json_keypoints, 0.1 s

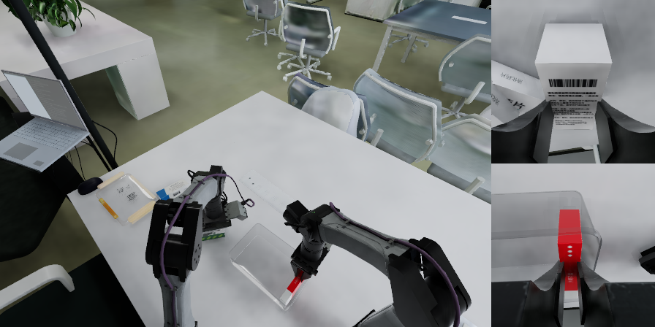R 180 -99 63, -5 -5 -100, -69 -72 7, 12. L 364 197 45, 1 0 -100, -99 -16 -1, 43. Camera -96 73 837, 70 -2 -72, -4 -100 -1
{"right": {"points": [186.0, -92.7, 183.2, 191.6, -86.9, 62.3, 169.2, -110.2, 64.5]}, "left": {"points": [363.7, 197.0, 164.9, 333.4, 192.4, 44.7, 395.5, 202.3, 45.1]}}

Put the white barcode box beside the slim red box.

{"right": {"points": [189.0, -91.3, 168.5, 191.4, -89.4, 47.8, 173.7, -107.9, 49.9]}, "left": {"points": [363.7, 197.0, 165.0, 336.7, 193.1, 44.8, 392.3, 201.9, 45.2]}}
